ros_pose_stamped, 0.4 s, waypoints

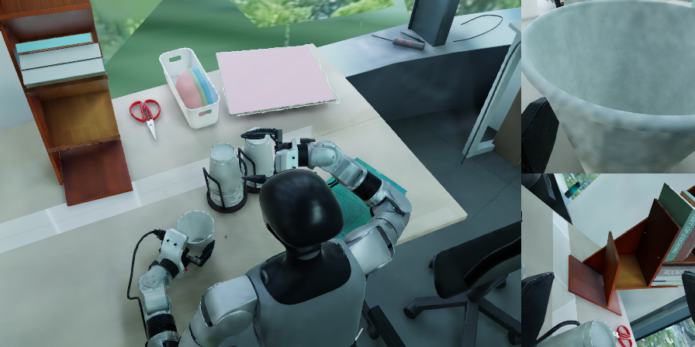R 295 -8 280, 37 93 -2, 58 -21 79, 83. L 284 120 65, 61 -78 -17, -79 -62 1, 78. Camera -391 246 1117, 58 -25 -77, -38 -92 1
right_pose: {position: {x: 0.2950, y: -0.0082, z: 0.2800}, orientation: {x: -0.356, y: -0.619, z: -0.693, w: 0.099}}
right_gripper: {position: 0.0831}
left_pose: {position: {x: 0.2840, y: 0.1203, z: 0.0650}, orientation: {x: 0.689, y: -0.332, z: 0.579, w: 0.285}}
left_gripper: {position: 0.0776}

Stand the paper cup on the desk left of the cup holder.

right_pose: {position: {x: 0.2939, y: -0.0082, z: 0.2799}, orientation: {x: -0.513, y: -0.492, z: -0.638, w: 0.296}}
right_gripper: {position: 0.0842}
left_pose: {position: {x: 0.2741, y: 0.1330, z: 0.0690}, orientation: {x: 0.693, y: -0.328, z: 0.577, w: 0.282}}
left_gripper: {position: 0.0842}
